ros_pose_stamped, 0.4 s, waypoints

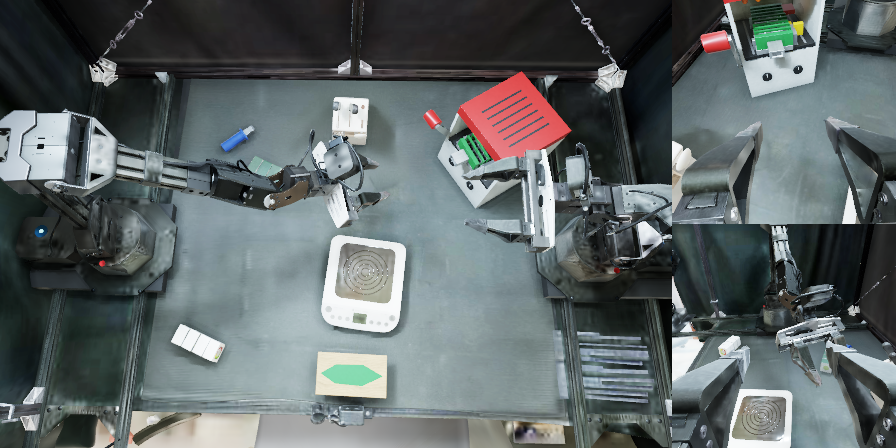R 6 -165 312, 3 100 2, 100 -3 -1, 63. L 97 -41 163, 29 -87 -40, -95 -31 0, 52. Camera -250 27 990, 30 1 -95, 2 -100 0
right_pose: {position: {x: 0.0057, y: -0.1652, z: 0.3121}, orientation: {x: -0.505, y: -0.486, z: -0.509, w: 0.500}}
right_gripper: {position: 0.0626}
left_pose: {position: {x: 0.0968, y: -0.0408, z: 0.1628}, orientation: {x: 0.678, y: -0.491, z: 0.443, w: 0.321}}
left_gripper: {position: 0.0524}

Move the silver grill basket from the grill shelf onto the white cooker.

right_pose: {position: {x: 0.0057, y: -0.1652, z: 0.3122}, orientation: {x: -0.504, y: -0.486, z: -0.509, w: 0.500}}
left_pose: {position: {x: 0.1263, y: -0.1145, z: 0.1356}, orientation: {x: 0.699, y: -0.458, z: 0.463, w: 0.296}}
left_gripper: {position: 0.0519}
